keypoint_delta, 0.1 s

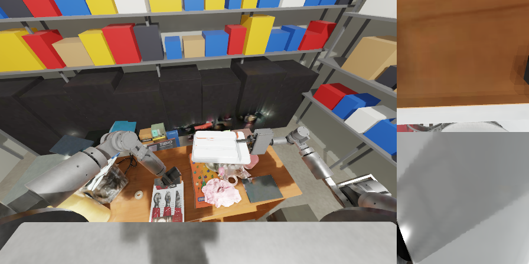R 209 590 467, -100 0 -8, 0 100 -7, 37. L -218 979 444, -3 88 47, 100 0 6, 96. Base. Camera 1006, -1 72 69, 100 2 0

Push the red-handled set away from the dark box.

R500500500500516499500483501 L501500488497500499506500501 B500500500
